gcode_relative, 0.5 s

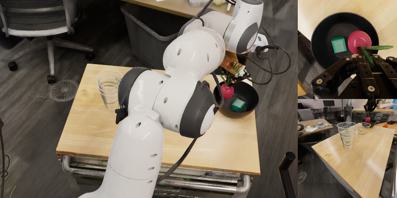R 620 -293 125, -2 0 -100, 67 74 -1, 10. Camera -281 -107 1033, 65 8 -75, 12 -99 0

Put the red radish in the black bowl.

G91 G1 X0.1 Y0.1 Z-23.5 A0.0 B0.0 C0.0 S0.3
